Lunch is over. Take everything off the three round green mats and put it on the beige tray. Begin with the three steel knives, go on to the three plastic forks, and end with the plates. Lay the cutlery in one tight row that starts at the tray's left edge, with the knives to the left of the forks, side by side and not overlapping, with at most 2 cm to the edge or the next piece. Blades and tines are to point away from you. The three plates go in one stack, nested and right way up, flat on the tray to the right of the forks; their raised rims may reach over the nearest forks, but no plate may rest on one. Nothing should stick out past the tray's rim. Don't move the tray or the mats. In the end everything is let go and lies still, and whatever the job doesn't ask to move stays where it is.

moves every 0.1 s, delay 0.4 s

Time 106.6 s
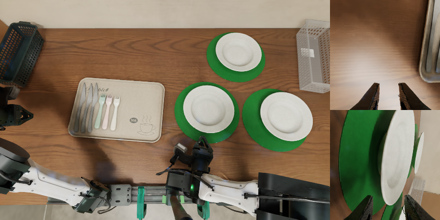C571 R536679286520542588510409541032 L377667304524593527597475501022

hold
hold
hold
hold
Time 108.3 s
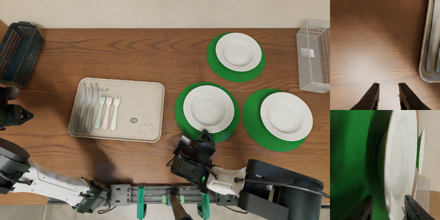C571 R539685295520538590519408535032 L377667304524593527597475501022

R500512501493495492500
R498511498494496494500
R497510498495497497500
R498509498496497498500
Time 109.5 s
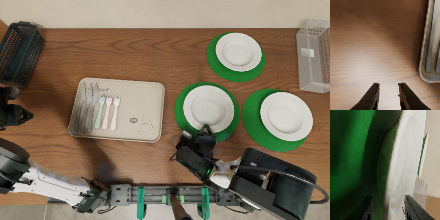C571 R541688300520541589509409540032 L377667304524593527597475501022

R500499500500500500482
R500499500500500500482
R500499500500500500491
hold
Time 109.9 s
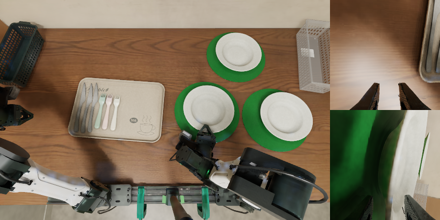C571 R541688300520542589509409541032 L377667304524593527597475501022

hold
hold
R500499500500500500486
R499499501500500500486
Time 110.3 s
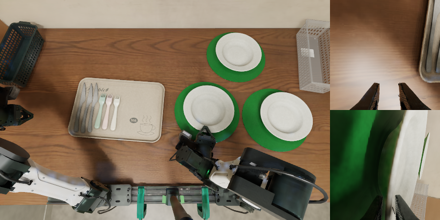C571 R541688300520542589509409541014 L377667304524593527597475501022

R499501500499500500494
R499502500499499501494
R498502500499499501494
R499500499
R499498500
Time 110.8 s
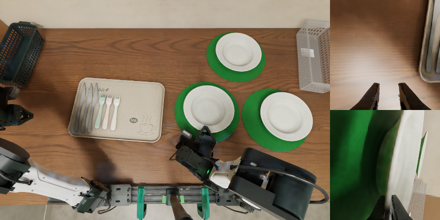C571 R541687300521540589509408539007 L377667304524593527597475501022

R499489500
R498482500
R496473502501499502494
R494467504503498503494
R479456507505492504494
R465446510508487504494
R446444514510484504494
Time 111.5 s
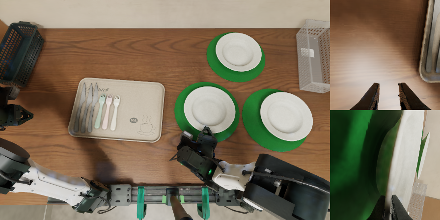C571 R542685298520545587506411545007 L377667304524593527597475501022

R432447515511482503494
R424458513510481502494
R422466511509482501494
R423474510507483500494
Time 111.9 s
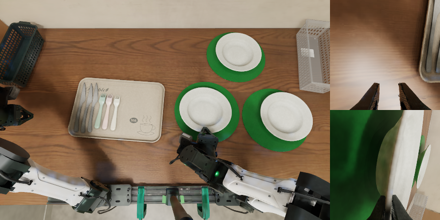C571 R534678298506550587501413550007 L377667304524593527597475501022

R422476510507483501494
R421478510508482503494
R420482509508481504494
R431493507507481503494
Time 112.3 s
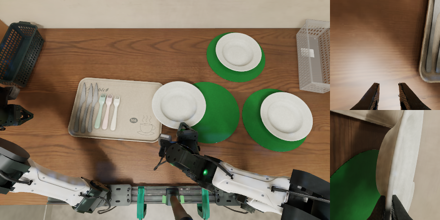C571 R510673300484549585490413548007 L377667304524593527597475501022

R442502506506481503494
R462505505506487503494
R475503505505492503494
R484498507506498504494
